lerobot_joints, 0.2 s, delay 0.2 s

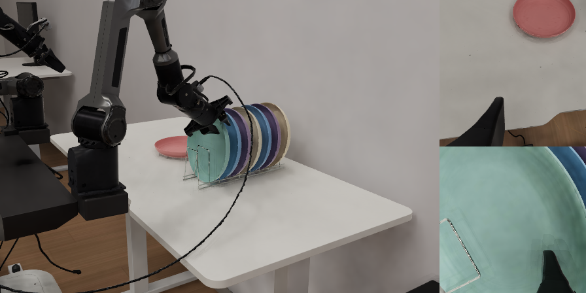R joints 24 106 -34 2 -38 -50, 390 -138 174, 78 32 -53, 62 -47 63, 30. L joints 1 -1 -29 -5 74 7, 84 294 311, 73 -8 -68, -12 -99 -2, 100. Camera -292 -1201 498, 51 81 -29, 84 -54 0
{"right_j1.pos": 23.7, "right_j2.pos": 106.2, "right_j3.pos": -34.3, "right_j4.pos": 2.2, "right_j5.pos": -38.5, "right_j6.pos": -50.1, "right_grip.pos": 31, "left_j1.pos": 1.2, "left_j2.pos": -0.5, "left_j3.pos": -29.2, "left_j4.pos": -4.6, "left_j5.pos": 74.1, "left_j6.pos": 7.3, "left_grip.pos": 100}

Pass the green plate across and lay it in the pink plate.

{"right_j1.pos": 23.6, "right_j2.pos": 106.2, "right_j3.pos": -34.8, "right_j4.pos": 2.5, "right_j5.pos": -38.7, "right_j6.pos": -50.4, "right_grip.pos": 30, "left_j1.pos": 1.2, "left_j2.pos": -0.5, "left_j3.pos": -29.2, "left_j4.pos": -4.6, "left_j5.pos": 74.1, "left_j6.pos": 7.3, "left_grip.pos": 100}
